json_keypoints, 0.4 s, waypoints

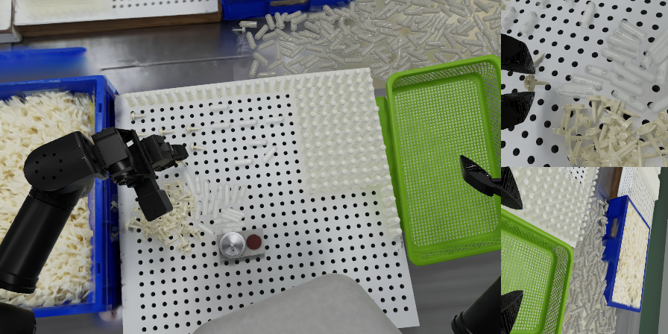R 375 -445 203, 76 30 -58, 36 -93 -1, 92. L 441 165 47, 16 -29 -94, -31 89 -33, 21. Camera 188 20 998, 22 -2 -97, -9 -100 0
{"right": {"points": [284.1, -480.9, 272.9, 354.6, -392.6, 203.5, 395.3, -497.4, 202.6]}, "left": {"points": [421.7, 200.2, 159.8, 435.0, 183.1, 40.1, 447.5, 146.8, 53.5]}}

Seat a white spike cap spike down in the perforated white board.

{"left": {"points": [408.0, 172.7, 161.1, 439.5, 158.6, 45.2, 441.0, 129.3, 53.2]}}
